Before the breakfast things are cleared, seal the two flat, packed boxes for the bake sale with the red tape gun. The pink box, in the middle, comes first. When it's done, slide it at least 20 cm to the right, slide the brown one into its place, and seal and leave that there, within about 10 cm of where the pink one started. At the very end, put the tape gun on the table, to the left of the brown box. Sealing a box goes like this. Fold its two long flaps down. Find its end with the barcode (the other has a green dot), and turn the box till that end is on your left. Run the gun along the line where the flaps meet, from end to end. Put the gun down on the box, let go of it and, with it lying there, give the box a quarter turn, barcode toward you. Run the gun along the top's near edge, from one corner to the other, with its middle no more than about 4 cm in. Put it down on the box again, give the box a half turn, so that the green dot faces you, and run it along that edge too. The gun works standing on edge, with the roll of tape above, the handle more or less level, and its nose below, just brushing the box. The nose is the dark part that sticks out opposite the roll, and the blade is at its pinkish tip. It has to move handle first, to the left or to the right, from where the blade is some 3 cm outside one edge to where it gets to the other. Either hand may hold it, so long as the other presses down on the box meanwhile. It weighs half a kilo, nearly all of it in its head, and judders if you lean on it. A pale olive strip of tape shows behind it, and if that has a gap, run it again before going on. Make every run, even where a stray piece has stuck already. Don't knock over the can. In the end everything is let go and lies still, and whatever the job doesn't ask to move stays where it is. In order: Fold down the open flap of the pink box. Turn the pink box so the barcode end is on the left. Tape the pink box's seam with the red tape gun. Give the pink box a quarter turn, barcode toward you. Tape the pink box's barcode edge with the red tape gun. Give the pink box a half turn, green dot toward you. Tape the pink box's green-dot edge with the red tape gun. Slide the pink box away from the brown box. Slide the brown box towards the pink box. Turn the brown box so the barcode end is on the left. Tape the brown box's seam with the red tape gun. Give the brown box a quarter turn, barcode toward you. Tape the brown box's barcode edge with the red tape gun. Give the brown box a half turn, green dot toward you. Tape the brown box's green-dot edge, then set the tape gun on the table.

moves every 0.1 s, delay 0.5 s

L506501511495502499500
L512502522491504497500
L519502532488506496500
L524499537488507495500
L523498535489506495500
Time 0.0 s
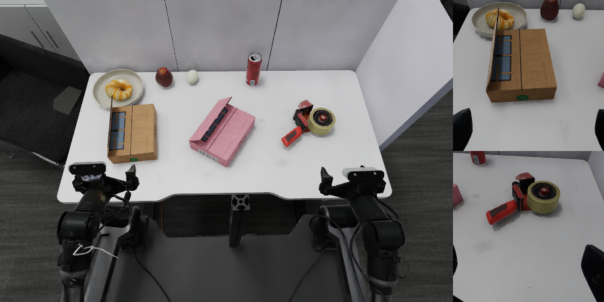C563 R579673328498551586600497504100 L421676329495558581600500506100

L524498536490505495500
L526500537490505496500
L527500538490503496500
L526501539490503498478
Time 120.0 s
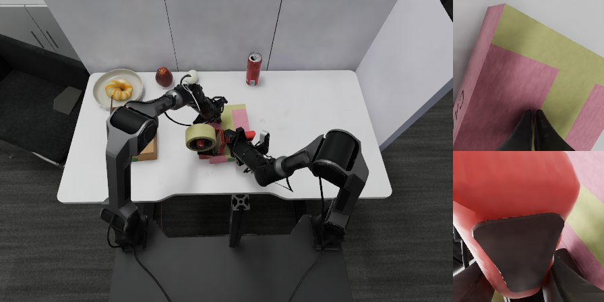C563 R500703372447535577506592462031 L493717397538591515577459549000

R540503504 L499510493497501502500
R541504503 L498510494497501502500
R542506502499500497490 L498510494497501502500
R540506501499500497490 L498510494497500502500
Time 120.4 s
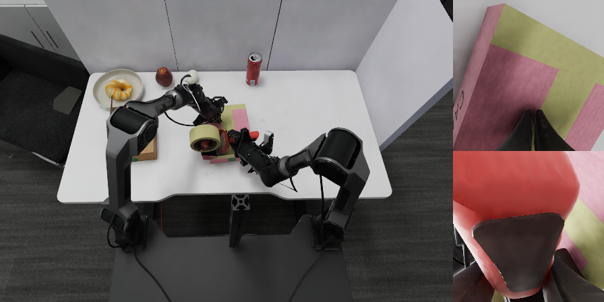C563 R504703372445534576505593462031 L493717397538591515577459549000

R539506500499499497490 L498510494497500502500
R539506500499499497490 L498510494497501502500
R539506499498499497490 L498510493496501502500
R538506499 L498510493496501502500
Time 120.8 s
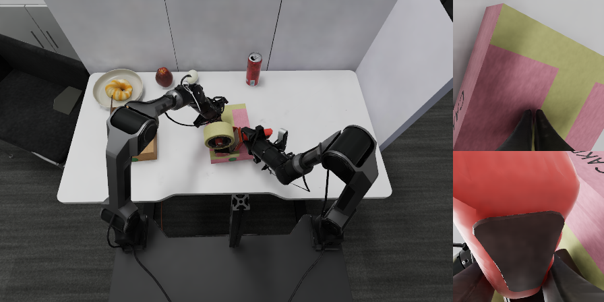C563 R516702375445532577504593464031 L493717397539591515577459549000

R538506498 L498510494497501502500
R537506498 L498510494497501502500
R536506497 L497510494497500502500
R534506496 L497510494497500502500
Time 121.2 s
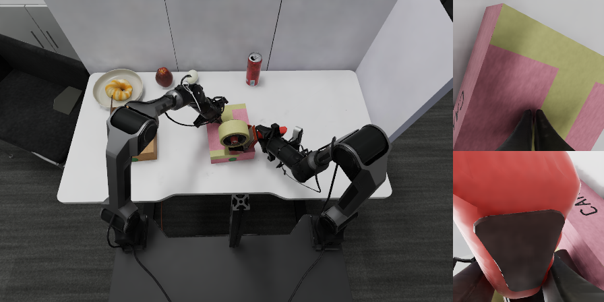C563 R528702377445532577504593464031 L493717397539591515577459549000

R530507496 L497510494497501502500
R526507495 L497510493496501502500
R521498495499500499490 L497510493496501502500
R517489496 L497510494496500502500
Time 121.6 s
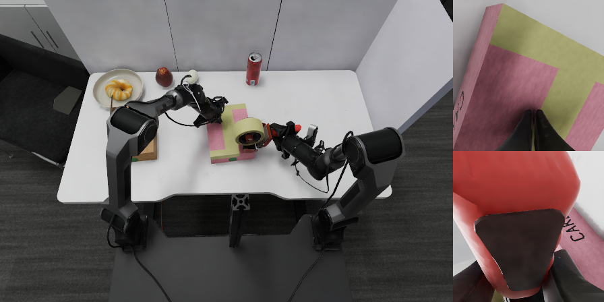C563 R540702379445533577505593464031 L493717397539591515577459549000

R512480496501501499490 L497510494497500502500
R509475497501502499490 L498510494497500502500
R506484498 L498510494497501502500
R505495499 L497510493496501502500
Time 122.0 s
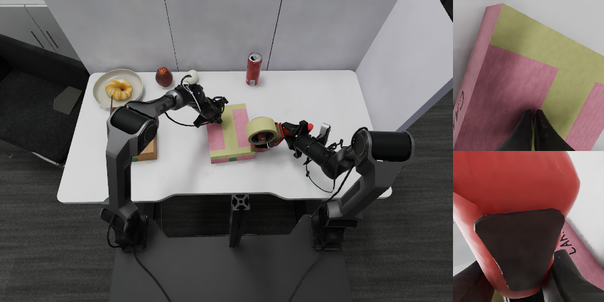C563 R550702379445533577505593464031 L493717397539591515577459549000

R505503499498502500490 L497510493496501502500
R505504499498502500490 L497510494497500502500
R505504499 L497510494497500502500
R504504499 L498510494497500502500
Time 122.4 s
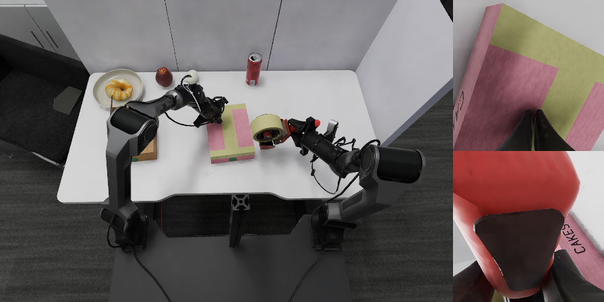C563 R553694379445530578506594468031 L493717397539591515577459549000

R503503499 L497510493496501502500
R502503499 L497510493496501502500
R502503499 L497510493497501502500
R501502499 L498510494497500502500
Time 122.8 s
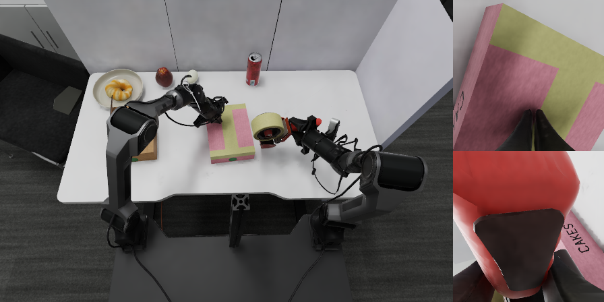C563 R553693379445530578507594468031 L493717397539591515577459549000

L497510494497500502500
L497510493496501502500
L497510493496501502500
L497510493497501502500
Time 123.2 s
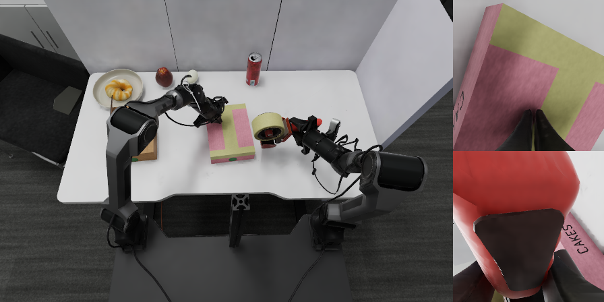C563 R553693379446531578506594467031 L493717397539591515577459549000

R499490503504500494490 L497497494497500502500
R497480505508500488490 L498484494497500502500
R497473506512500483490 L496476493499506502500
R496470507514499480490 L494469492502512503500
R498472507514499479490 L493470497507518502514
R499474507513499479490 L493471503512521501505
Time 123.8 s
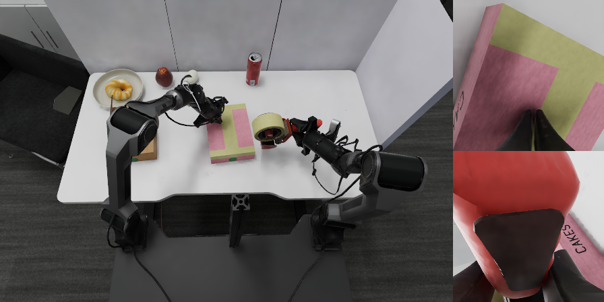C563 R554694378446532578507594466031 L493717397539591515577459549000

R499476507512499478490 L493476507514522500506
R500477507512499478490 L492480506514522500505
R500479506511498477490 L491482505513522500515
R501480506510498477490 L491481505513522500511
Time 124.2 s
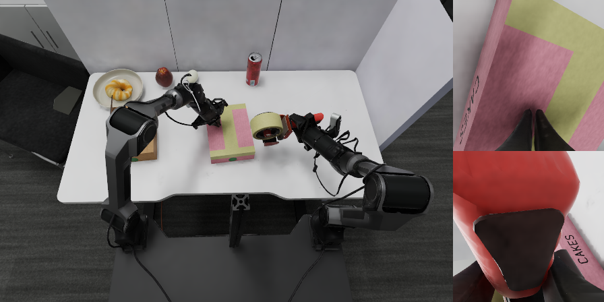C563 R553687379451532581524594477031 L492716392536593507582465546002

R501481506510498477490 L492480506514522499516
R501482506509497476490 L492480506514521499511
R502483505509497476490 L492480505514521499515
R502484505508497476490 L492480506514521499511
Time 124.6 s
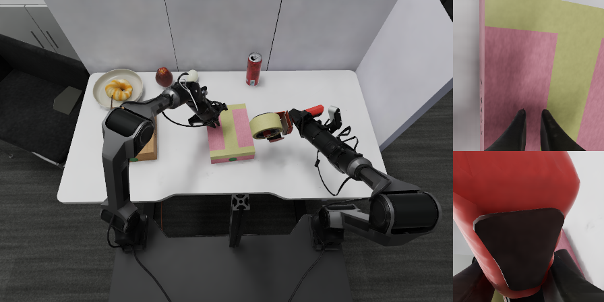C563 R552682380457533584546588489031 L490715390536593506591464519013

R502485505508496476490 L492480507514521499515
R502486505507496475490 L492481508514521499511
R502486505507495475490 L492481507514521499515
R503486505506495475490 L492481506514521499511
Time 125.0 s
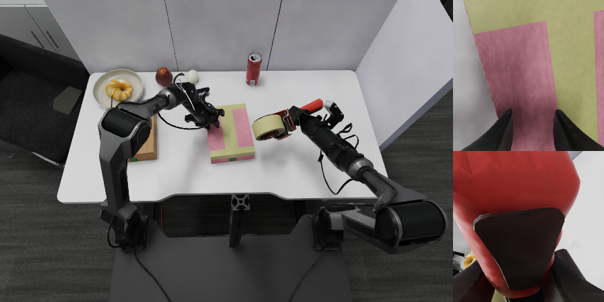C563 R553678381463537585567574497031 L487715389536593505593465492034

R503486504505494475490 L492481505514522499515
R504486504505494474490 L492482505514522499511
R505487504504493474490 L492482505514521498515
R504488504504492473490 L492482505514521498511
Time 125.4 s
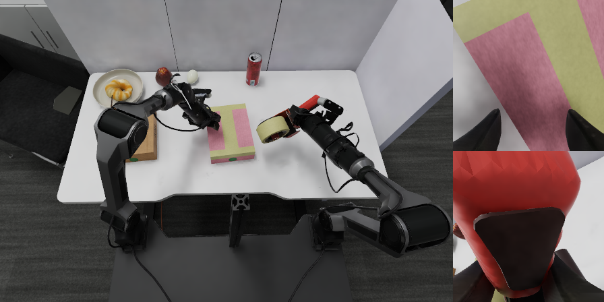C563 R554677381468541586583555505031 L485714388536593504588467465054

R505489503504492472490 L492482505514521499515
R505489503503491472490 L492482506514521499511
R506490503503491472490 L492482505514521499511
R507491503502490471490 L491482505514521499507
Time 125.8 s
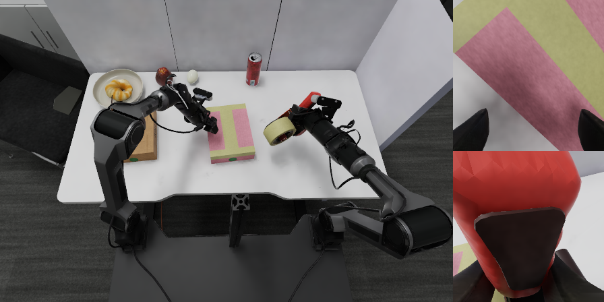C563 R556676382474546585594534510031 L483714387537593504575472441075

R507492503501490472490 L492482505514521499500
R507493502500489472490 L492482505514521499500
R507495502499488473490 L492483504513522499500
R507497502498488472490 L492483503513522499500
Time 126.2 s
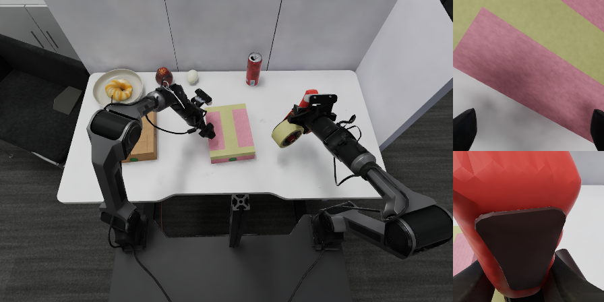C563 R557675382479551583598510518031 L480714386538592503558479421094

R506498502498489476490 L493486503511517499500
R506498503498491479490 L495489504509511498500
R505498503499491480490 L497491505507507498500
R505498503499492482490 L497491507507505498500
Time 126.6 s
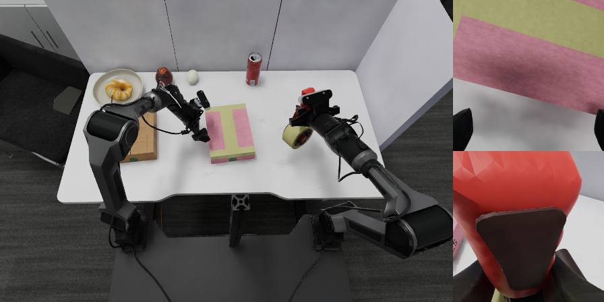C563 R559674382484556581595485528031 L478714385538592504536489407099

R504497503500493486490 L498489508506503498500
R504496503500494489490 L498488510506501498500
R502496503501495491490 L499487510505499498500
R503496503501497492490 L499487510504498499500
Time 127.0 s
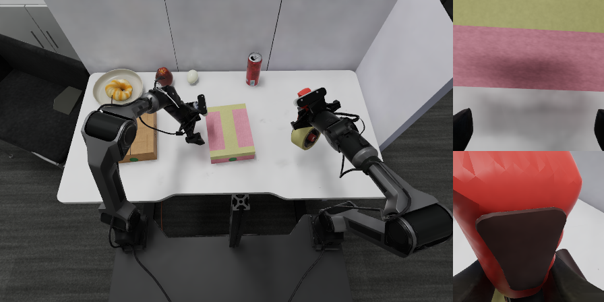C563 R560674382488561578588470537031 L476715383539592502517495401099

R503496503501497493490 L499487509504498499500
R503496503501497493490 L499487509504498498500
R502496502501497493490 L499487509504499499500
R502498502500498496490 L499489508504499499500
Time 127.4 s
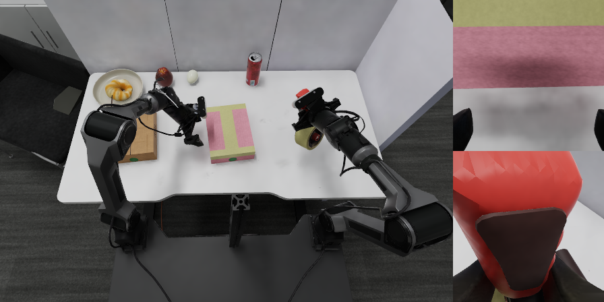C563 R561675382489563577583464542031 L476715383539592502512497401099

L501492505
L500496502
hold
hold
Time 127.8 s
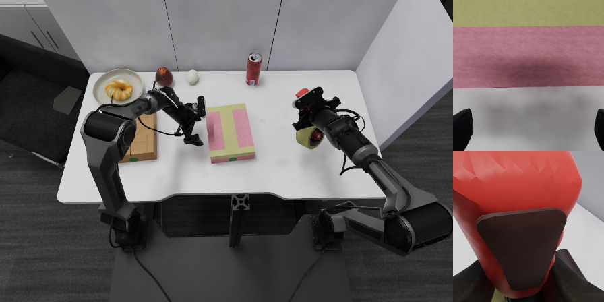C563 R561674382489563577582461543031 L475715383540592503512498401099

hold
hold
R502501500499497493490 L500509501
R505503500497493486490 L499518501
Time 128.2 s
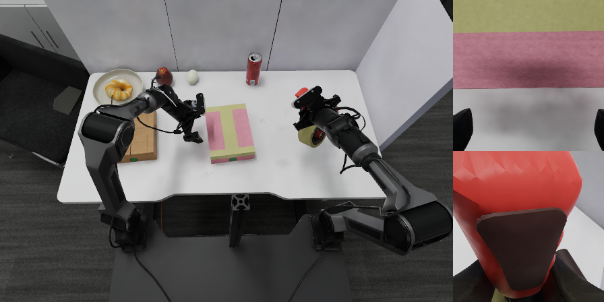C563 R561674383490563577579458545031 L475712385540591506513501401099

R507505499496489480490 L502526500
R508505499496487477490 L504533497
R508507499495487478490 L509529495497501500500
R509508499495487479490 L514523495
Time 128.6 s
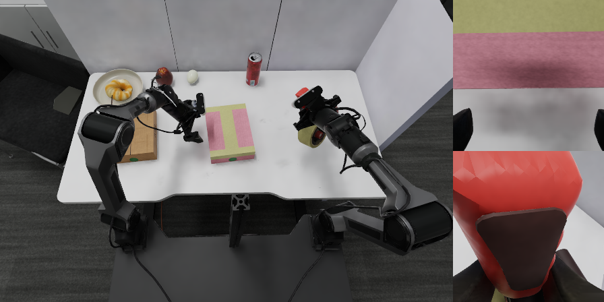C563 R562674383490563577579458544031 L475712385541591506513501401099

R510508499494487479490 L520515493498502500500
R510508499494486479490 L523510494
R510509499494486479490 L528506496
R510510499494485479490 L532504497498502500500
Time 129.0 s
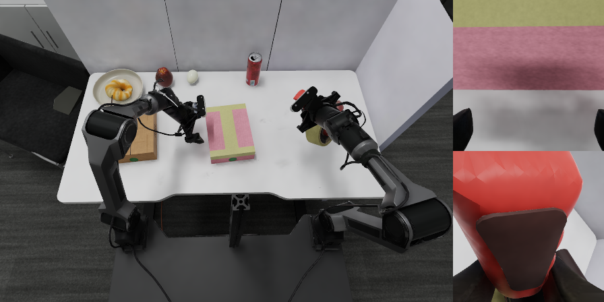C563 R564675383494568573564446555031 L476718387541591509514503401099

R511510499493485479490 L539504496498503500500
R512510499493485479490 L543505495498503501500
R509507498495489485490 L532506494498502501500
R508507498495490487490 L532506494498503501500
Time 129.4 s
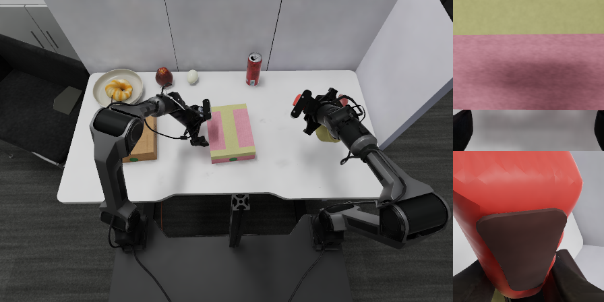C563 R566677383499573569542438566031 L481722386541591508513502401099

R509507498495489486490 L536506494498503501500
R508507499495490487490 L535505494498503501500
R509507499495489486490 L538505492498503501500
R510508498494489485490 L540506492497504501500
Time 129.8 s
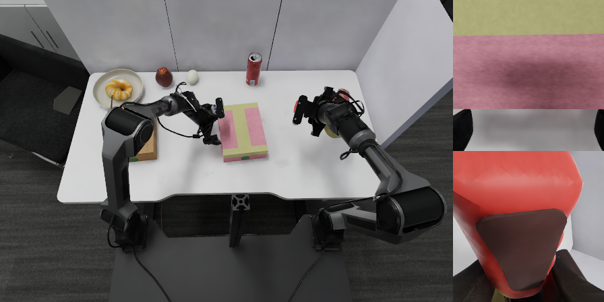C563 R569680383503577564517436575031 L493721388542591508513503401099

R509507498495490486490 L535506492497503501500
R510507498494489485490 L537506491497504502500
R512507499494487484490 L540506491498504502500
R511505499495488485490 L535506491498503502500
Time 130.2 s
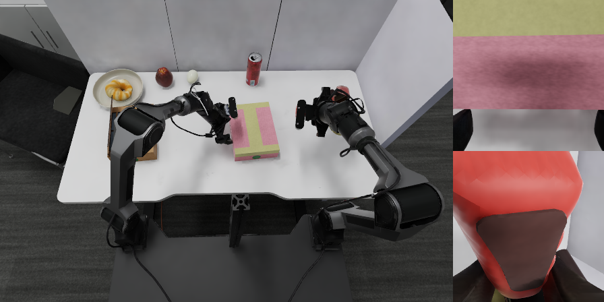C563 R571681383506579561501438579031 L503721389542590508512504401099

R512506499494488485490 L537506490498503501500
R512506498494488485490 L538506490498503501500
R512505498494489486490 L531506491498503501500
R511505498495489486490 L525506491498503502500
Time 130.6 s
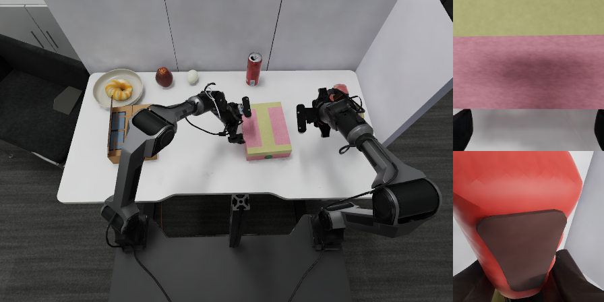C563 R573684383509581558484444581031 L515721389542590507509503400099

R511504498495490487490 L521506492498503502500
R510504498495491488490 L519506492498503502500
R509503498496492489490 L516507492498502502500
R508502498497494492490 L511507492498502502500
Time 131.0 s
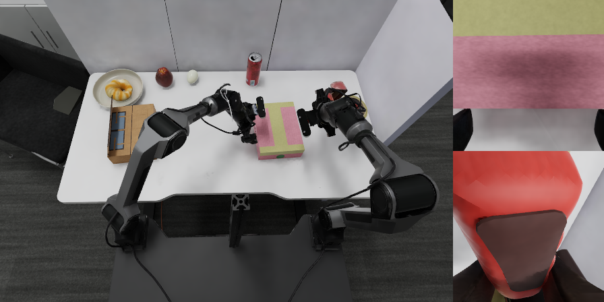C563 R575685383512583555467451581031 L527721389542590506508503400099

R507501498498497494490 L509507492
R506501498498498496490 L510507492499503501500
R505500498499499497490 L511506492
R504500498499499497490 L512506492
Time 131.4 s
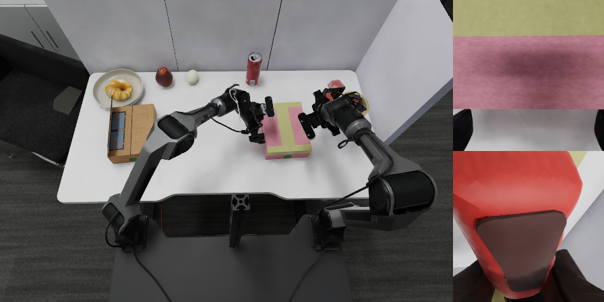C563 R577686383515584553454459579031 L533721389542591505507502400099

R503501498 L511506491
R503500498 L508507491499502502500
R502500498 L505507491499502502500
L504507492
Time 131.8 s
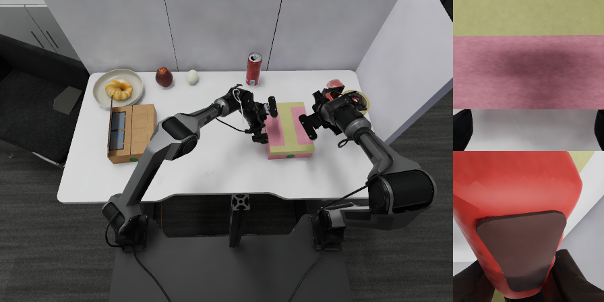C563 R578687384516584552450462577031 L536721389542591504507502400099

L503507492
L503507492
L503507492
L503506493
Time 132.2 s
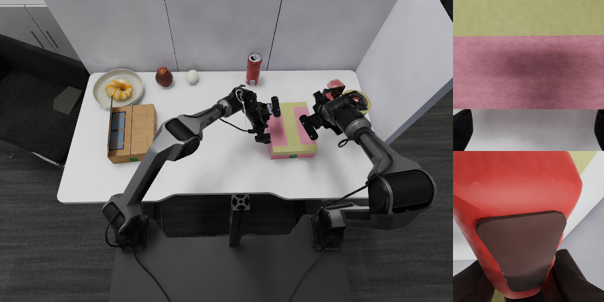C563 R579687383517584552449463577031 L538721389542591505506502400099

L502504495
L501502498
hold
hold
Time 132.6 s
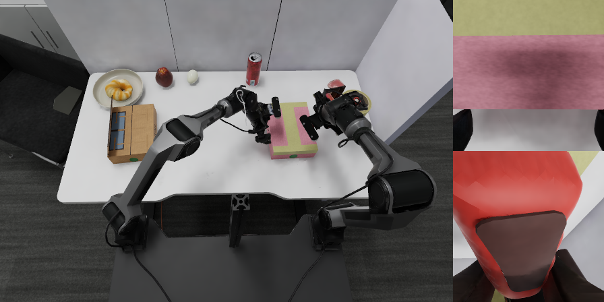C563 R579687383517584552448463577031 L538722389542591504506502400099

hold
hold
hold
R497502501 L493489500
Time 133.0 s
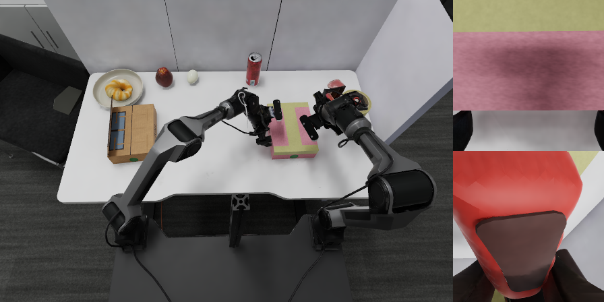C563 R579687383517584551448463577031 L539723387541591503505501400099

R493504501 L486478500
R491506501 L473474502500500501500
R489507502 L463472507500500502500
R491508502499500500490 L461477509500500503500
R490509503 L457482510500500504500
R490510503 L455486508500500505500
R489511503498500500490 L452487507501501505500
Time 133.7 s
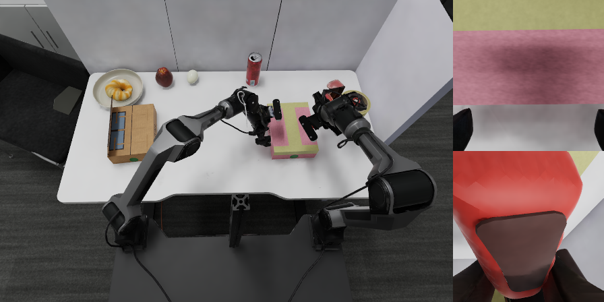C563 R578687383518584552448463577031 L538720386541591502504501400099

R492509502 L466491505501500504500
R491509502 L465492504501500504500
R489510502 L460492503500500504500
R488511502 L453490503500501505500
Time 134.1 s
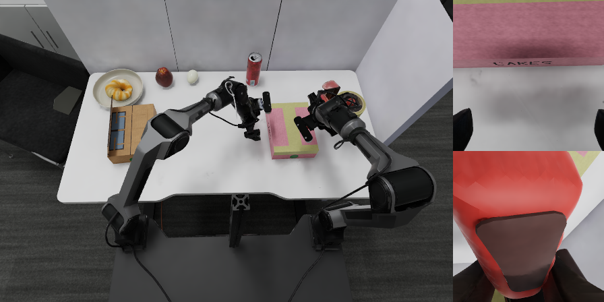C563 R575688383518584552448463577031 L526713388538592502503501400099

R492509502 L464492504500500504500
R491510502 L464492502500500504500
R488511502 L460493500500500504500
R486513502498500500490 L453492498500501505500
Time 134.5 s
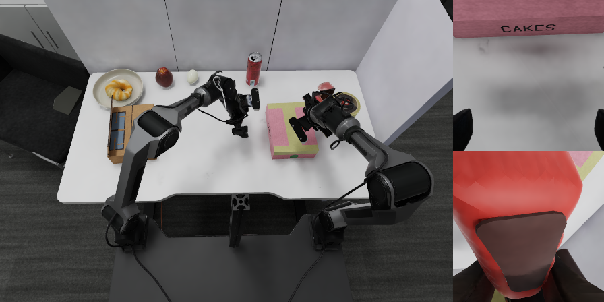C563 R571690384517584551448463577031 L516710389534594502502502400099

R489511502 L464493500500501504500
R489510502 L463493499500500504500
R488510503 L460493498500500504500
R486511503 L453492496500501505500
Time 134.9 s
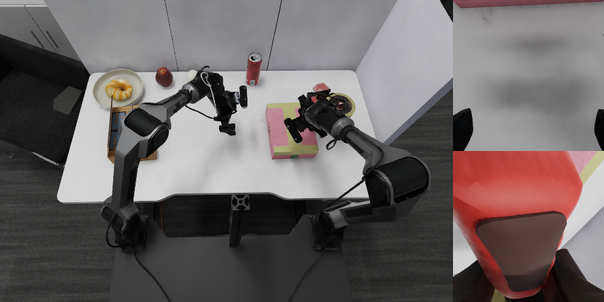C563 R568692384518584551448464578031 L504707389530595502501502400099

R490508503 L464494498501500503500
R489508503 L463494498501500504500
R487509503 L460494497501500504500
R486510503 L454493496501500505500
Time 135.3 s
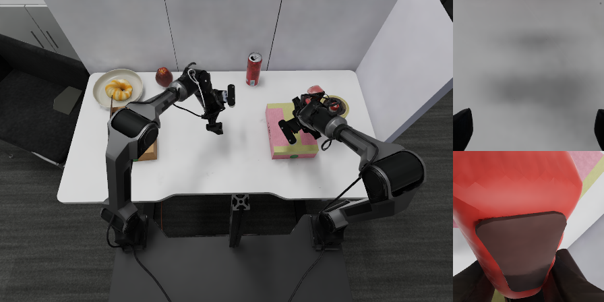C563 R564695384518585550448465578031 L493705389527596502500502400099

R490508503 L464495497501500504500
R490508503 L464495497501500504500
R488508503 L460494497502500504500
R487510503 L453492496502500505500
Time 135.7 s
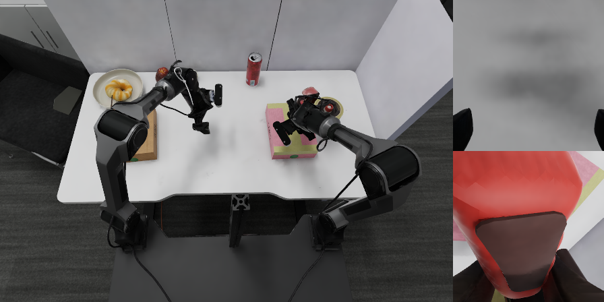C563 R561697384517585550448465578031 L482703388523597502499503400099

R491508503 L464495497501500504500
R492508502500501499490 L464495497501500504500
R492508502 L460494497502499504500
R491509502 L454492496503499505500
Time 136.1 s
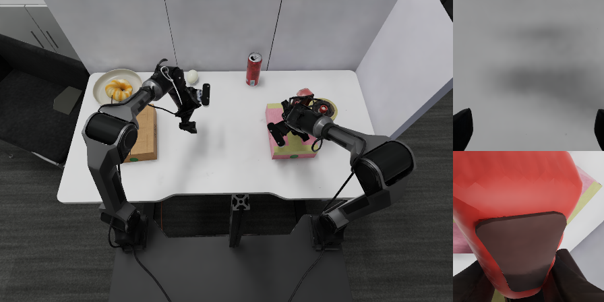C563 R557700384517585550448464578031 L471701388520598504499505400099

R494507502 L465494497502499504500
R495508501 L465494497502500504500
R496510501 L460493497502500504500
R496511501 L453492496503500505500
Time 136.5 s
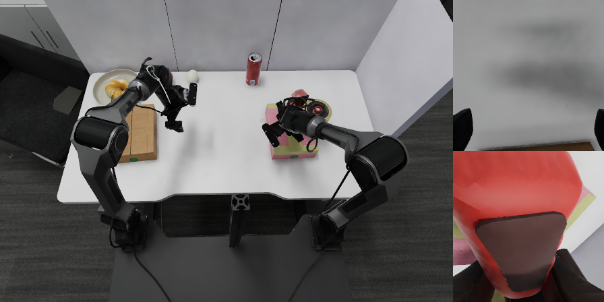C563 R553702385517584551448464577031 L460698388516598507498507400099

R498509501 L465494496502500504500
R500510500 L466494496502500504500
R502511500 L462493495502499505500
R502512499 L454491495503499505500
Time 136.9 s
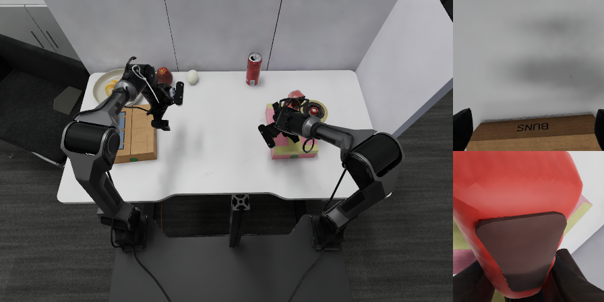C563 R550703385517584551448463577031 L449696388512599510498511401099

R503511498 L465494495502499504500
R504511497 L466495494501500504500
R505512497 L462494493501499505500
R505513497 L455493493502499505500
